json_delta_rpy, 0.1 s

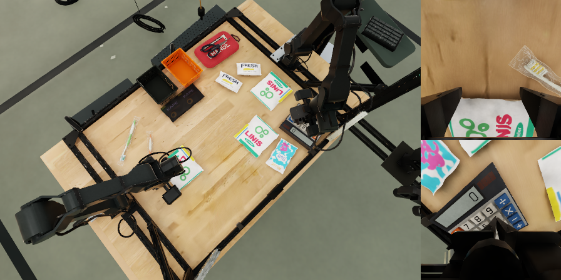R -228 -290 42, 0 -1 -100, 86 -50 1, 0. L -35 298 20, 0 -3 -100, 100 -3 0, 77. Camera -198 199 888, 18 -17 -97, -67 -74 0

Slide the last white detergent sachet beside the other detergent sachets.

{"left": {"position": {"x": -0.4, "y": -6.5, "z": -1.1}, "rotation": {"roll": 0.0, "pitch": 0.0, "yaw": 0.2}, "grip": 0.97}}
